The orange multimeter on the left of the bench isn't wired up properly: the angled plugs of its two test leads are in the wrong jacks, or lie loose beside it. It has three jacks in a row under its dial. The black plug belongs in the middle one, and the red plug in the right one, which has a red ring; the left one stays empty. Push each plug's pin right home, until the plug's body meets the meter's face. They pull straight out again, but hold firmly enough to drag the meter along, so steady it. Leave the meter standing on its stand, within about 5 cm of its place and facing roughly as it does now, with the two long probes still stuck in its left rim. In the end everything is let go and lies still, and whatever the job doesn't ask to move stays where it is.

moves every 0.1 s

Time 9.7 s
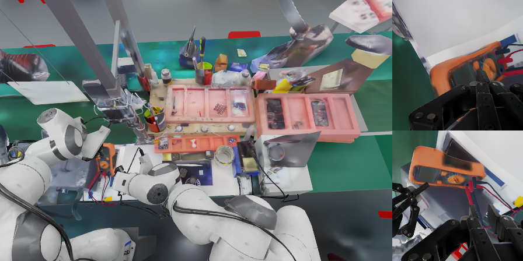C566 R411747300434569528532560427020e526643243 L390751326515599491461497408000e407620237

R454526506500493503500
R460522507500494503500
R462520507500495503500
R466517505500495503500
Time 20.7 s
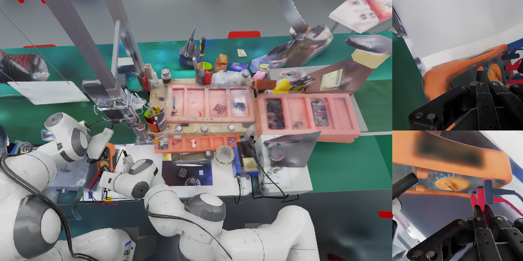C566 R383771306427562528527564428007e505679248 L390760326516598490467495406000e405621244

R498489490 L502521499
R499489489 L502521499
R500486490500500499492 L502521499
R501483490500501497492 L502521499
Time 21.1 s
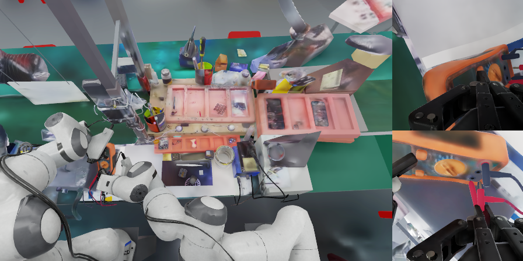C566 R382767302426562527527564428007e506675245 L390760326516598490467495406000e405621244

R505481490499503495492 L502521499
R510480488498505493492 L502521499
R525487493498509489492 L502521499
R539495499497512485492 L502521499
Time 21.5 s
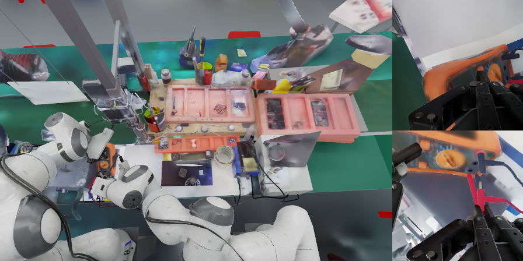C566 R385763299433567532526562426007e510666244 L390760326516598490467495406000e405621244

R535499502498510488492 L502521499
R540502505497510487492e522466509 L502521499
R543505508498511486492 L502521499
R536506507498509488492 L502521499
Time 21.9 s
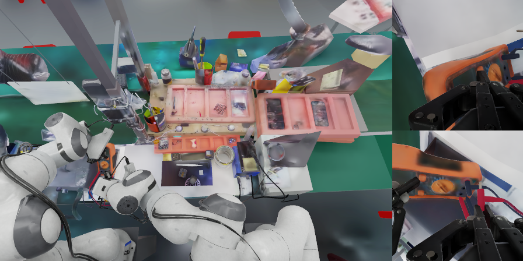C566 R397764300447576538524556421007e515656245 L390760326516598490467495406000e405621244

R533509506497509486492 L502521499
R530511508495510484492 L502521499
R525514511492511482492 L502521499
R520514512490511482492e499503506 L502521499
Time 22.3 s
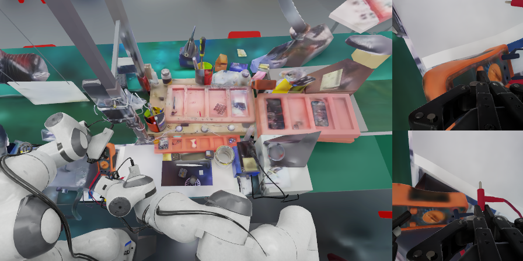C566 R407769301466585540521548415007e519652246 L390760326516598490467495406000e405621244

R514516511489510482492 L502521499
R508518511489510482492 L502521499
R502520512489510482492 L502521500
R496522515489509483492 L502520500
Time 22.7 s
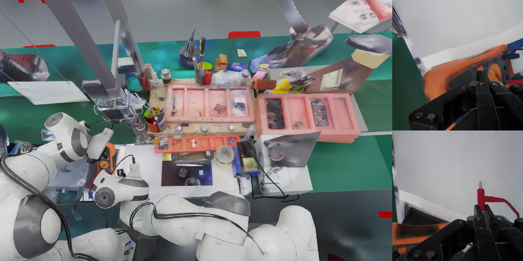C566 R415772301487594533517535408007e518652246 L390760326516598490467495406000e405621244

R490520515492506488492 L502520500
R486521517494505490492e475543508 L502520500
R486520518495504492492e477543510 L502521500
R486517518496503493492 L502521500
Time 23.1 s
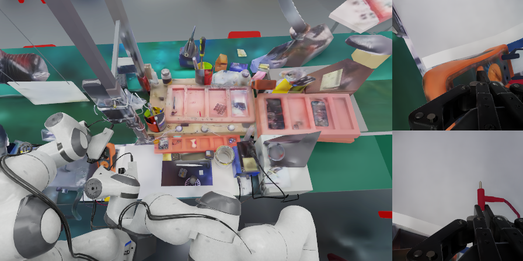C566 R417777301503597525513524404007e514659246 L390760326516598490467495406000e405621244

R485515518498501495492 L502521500
R484514517499501496492 L502521500
R485513517 L502521500
R485513517499500498492 L502520500
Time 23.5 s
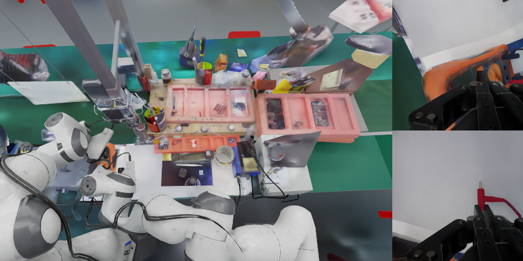C566 R416780302510597523511522403007e510665247 L390760326516598490467495406000e405621244

R486513518499500498492e486534503 L502520500
R486512517e487533503 L502520500
R486509517 L502521500
R486507514 L502520500
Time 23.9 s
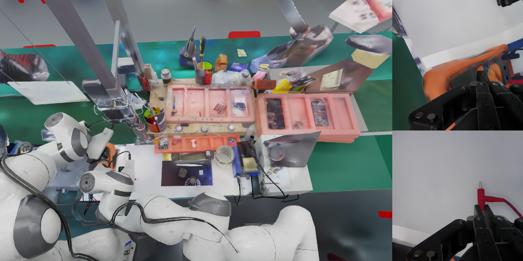C566 R416782303512597521509520402007e508669247 L390760326516598490467495406000e405621244

R487505512 L502520500
R488504512 L502520500
R488502512 L502520500
R489502509 L502520500
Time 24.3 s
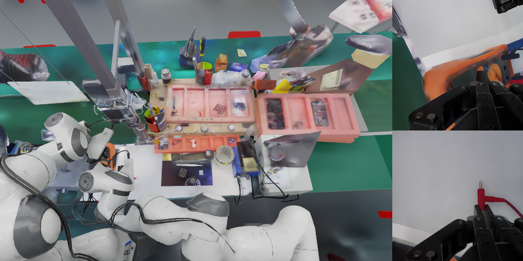C566 R415783305513597522511520403007e507672247 L390760326516598490467495406000e405621244

R490502506 L502520500
R493501504 L502521500
R495501501 L502521500
R498501500 L502520500
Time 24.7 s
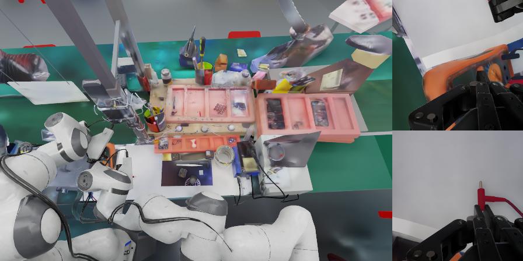C566 R413783306512597522512521403007e507674248 L390760326516598490467495406000e405621244

L502520500
R500500498 L502520500
R500500498 L502520500
R500500498499501500514 L502520500
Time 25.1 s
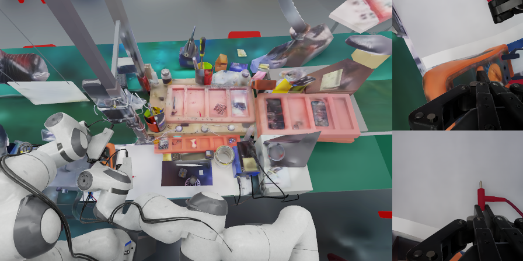C566 R412783307512597522512521403008e507674248 L390760326516598490467495406000e405621244

R500500498499501500513 L502521500
R501500497499501500513 L502521499
R500498497500501500505 L502521499
R499494498 L502521499
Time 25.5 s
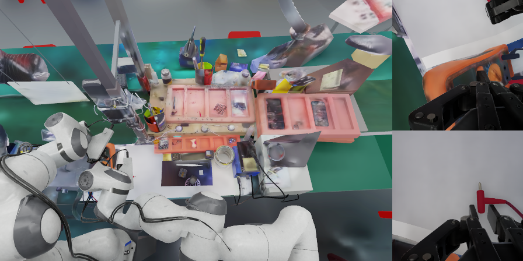C566 R413785307512597522512521403021e506675248 L390760326516598490467495406000e405621244

R499493498 L502521499
R500494499 L502521500
R501495499 L502521500
R502496499 L502521500
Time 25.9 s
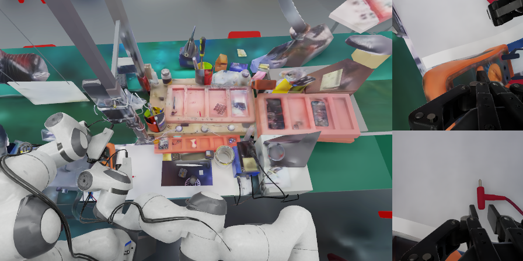C566 R412784306512597522512521403021e506675248 L390760326516598490467495406000e405621244

R503496499 L502521500
R503497499 L502521500
R503492498500500508500 L502521500
R503487498501500517500 L502521500
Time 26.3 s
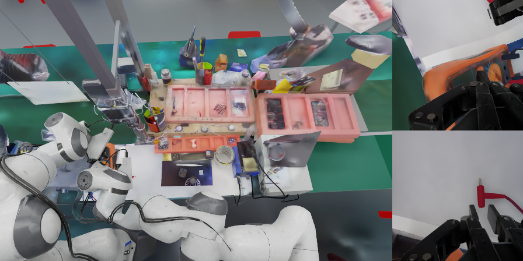C566 R411783307508597522510521403021e507673248 L390760326516598490467495406000e405621244

R502483497502499524500 L502521500
R506480494501499526500e521448475 L502521500
R508479490505494523500e518456468 L502520500
R507479491511488519500 L502520500
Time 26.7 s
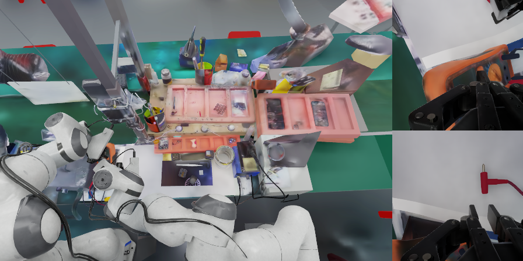C566 R408778306484596524506525403021e511663244 L390760326516598490467495406000e405621244

R504480492516484516500 L502521500
R502482494518482515500 L502521499
R500482498519481514500 L502521499
R499482501520481514500 L502521499
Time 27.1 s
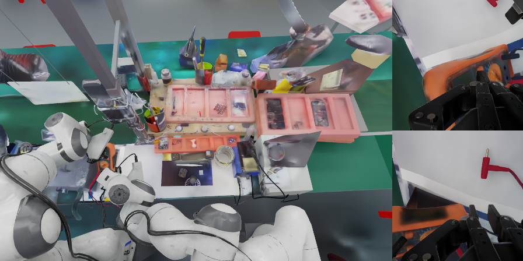C566 R405773303464587533514540410021e513658238 L390760326516598490467495406000e405621244

R497482503521481513500 L502521499
R496483503521480513500 L502521499
R490485504517479513500 L502521499
R485488505514478512500 L502520500
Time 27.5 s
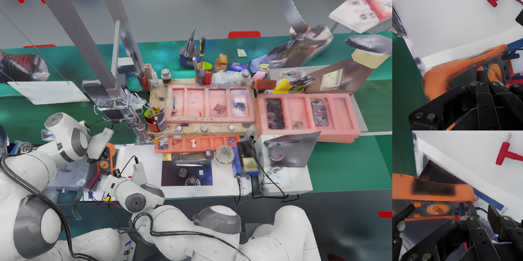C566 R402769302446575538522556420021e514658238 L390760326516598490467495406000e405621244

R478495508508477511500 L502520500
R475498511504478510500 L502520500
R479499513503483507500 L502521499
R478501512501486507500 L502521499
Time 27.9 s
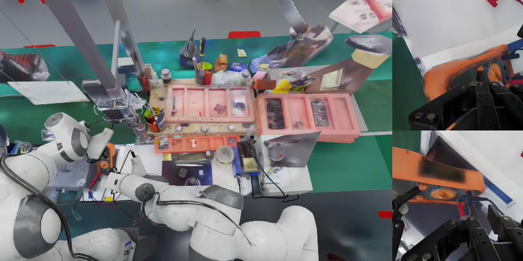C566 R398767305435570529533560427021e514659252 L390760326516598490467495406000e405621244

R476505504499488507500 L502521499
R473509497498488507500 L502521499
R476510497499490506500 L502521499
R479512498499493505500 L502521499
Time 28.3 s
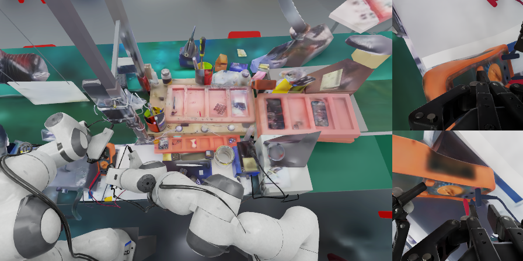C566 R394768307431568523537561429021e514663259 L390760326516598490467495406000e405621244

R481512497499495505500 L502520500
R483512495499496504500 L502520500
R485512495500496504500 L502520500
R486512496500496503500e488525499 L502520500
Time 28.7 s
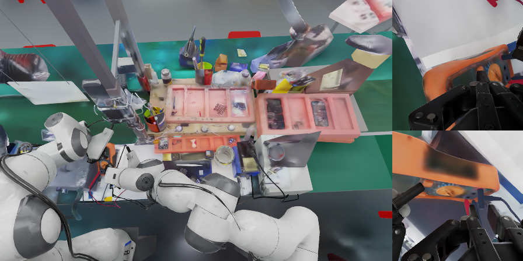C566 R391770307429568521536561429021e513667261 L390760326516598490467495406000e405621244

R488511498500496503500 L502520500
R491509500501496503500 L502520500
R492507500501496503500 L502520500
R493506497501496502500 L502520500
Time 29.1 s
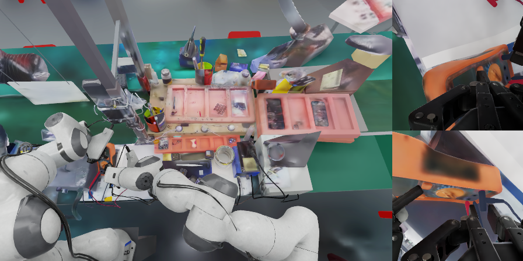C566 R389771308429567521536561429021e512670261 L390760326516598490467495406000e405621244

R494506495501496502500 L502520500
R495505496501497502500 L502521500
R496505496501497501500 L502521499
R497505497 L502521499
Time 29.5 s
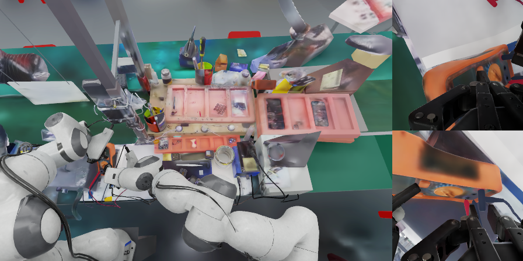C566 R389772307428566520537561430021e511671261 L390760326516598490467495406000e405621244

R498503498 L502521499
L502521499
L502521499
L502520500
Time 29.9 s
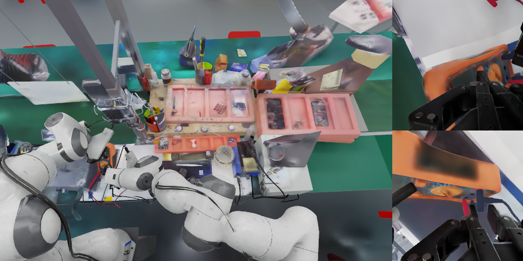C566 R388772307427566519537562431021e510673261 L390760326516598490467495406000e405621244

L502520500
L502520500
L502520500
L501519500
L502519500
R501500501 L501519500
L501519500
L501519500
R501500501500500500479e497503495 L501519500
R501500501500500500479e497503495 L501519500
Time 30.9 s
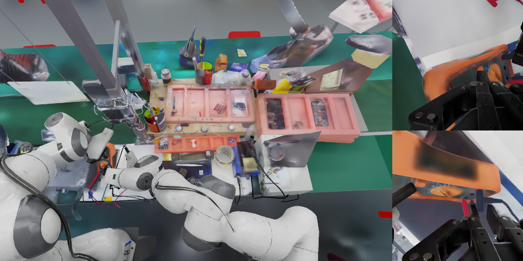C566 R388772307428566519537561431013e510673260 L390760326516598490467495406000e405621244

R500499501500500500482 L502519500
R498501499500500501492 L502520500
R498501499500499501492 L502519499
R498501499500499501492 L502520499
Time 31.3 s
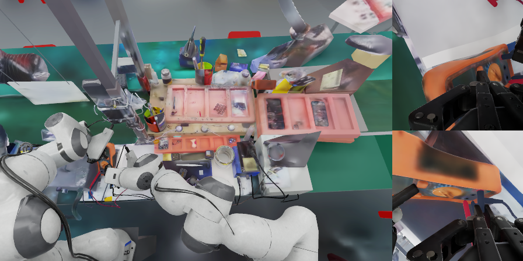C566 R389772307428566520537562431008e510673259 L390760326516598490467495406000e405621244

R497501499 L502520499
R497501499 L502521499
R497501499 L502521499
R497501499 L502522499
R497499498 L502522499
R496498496 L502523499
R495496495 L502523499
R495494493 L502523499
R495492491e496499488 L502523499
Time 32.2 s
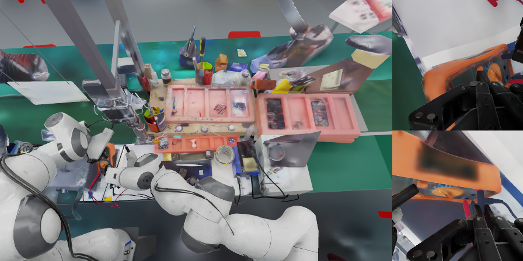C566 R389772307427566519537562431008e510673259 L390760326516598490467495406000e405621244

R495490489e496497485 L502523499
R496487487 L502523499
R496486485 L502523499
R496486486 L502523499
